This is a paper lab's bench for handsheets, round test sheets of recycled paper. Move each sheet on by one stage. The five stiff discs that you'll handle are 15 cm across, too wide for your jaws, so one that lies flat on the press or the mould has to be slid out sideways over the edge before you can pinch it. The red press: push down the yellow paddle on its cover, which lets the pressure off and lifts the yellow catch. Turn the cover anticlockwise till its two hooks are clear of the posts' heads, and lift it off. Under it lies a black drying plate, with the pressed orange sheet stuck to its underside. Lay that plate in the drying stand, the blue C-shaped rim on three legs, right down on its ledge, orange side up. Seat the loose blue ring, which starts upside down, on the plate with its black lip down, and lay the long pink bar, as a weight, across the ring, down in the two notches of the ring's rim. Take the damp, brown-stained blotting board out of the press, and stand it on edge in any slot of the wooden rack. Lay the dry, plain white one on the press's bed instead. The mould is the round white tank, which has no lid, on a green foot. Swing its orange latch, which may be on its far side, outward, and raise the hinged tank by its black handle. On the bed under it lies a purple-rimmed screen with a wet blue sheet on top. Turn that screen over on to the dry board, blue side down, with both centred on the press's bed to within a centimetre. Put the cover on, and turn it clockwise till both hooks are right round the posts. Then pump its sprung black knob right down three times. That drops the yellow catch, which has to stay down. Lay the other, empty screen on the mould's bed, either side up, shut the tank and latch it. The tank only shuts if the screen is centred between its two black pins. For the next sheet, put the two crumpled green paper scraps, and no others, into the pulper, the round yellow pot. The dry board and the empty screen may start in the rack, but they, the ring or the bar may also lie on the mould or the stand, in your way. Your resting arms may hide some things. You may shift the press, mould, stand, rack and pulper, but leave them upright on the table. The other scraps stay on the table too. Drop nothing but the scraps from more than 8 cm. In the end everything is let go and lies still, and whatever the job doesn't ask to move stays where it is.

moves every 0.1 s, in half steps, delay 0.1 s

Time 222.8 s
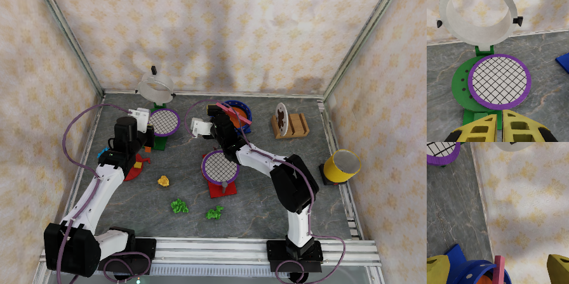C560 R501707400462534586523413544072 L447696378514556582599499484000

R636464496469536547500 L554554557487440495500
R637470486469536549500 L553554565496426498500
R635472480469538549500 L543554568504418502500
R636476470469538551500 L533558563513416505500
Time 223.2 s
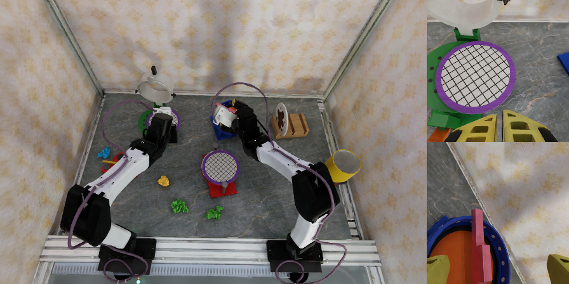C560 R523700401472538588550427547072 L462708386500564577600498502000

R633478462471540553500 L528558561521416510500
R630484452474542555500 L530558559531422513500
R627490445474542555500 L532558555540428516500
R624494437476544557500 L508556539536442516500
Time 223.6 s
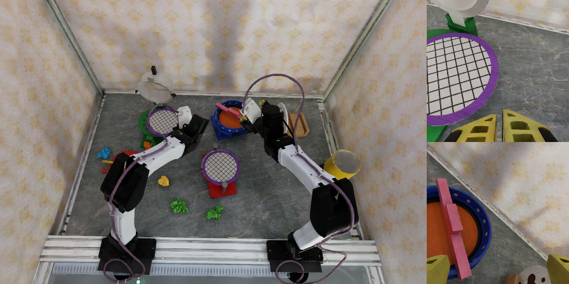C560 R546694397483542589576448539072 L474721397472559576594500534000

R622496431476546559500 L487552528532454515500
R617502422478548563500 L463534514523466510500
R612506416479550565500 L461518514521476506500
R590512420482544556500 L467500511517484504500
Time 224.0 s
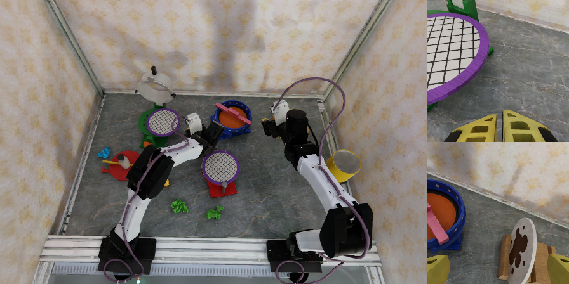C560 R567692387495547588595475519072 L477732401457549576587500549000

R571514430483538550500 L471500507511486505500
R535516454487522533500 L468508501505488508500
R513518472490510521500 L470512497501490510500
R499516486493502513500 L472512497501490510500
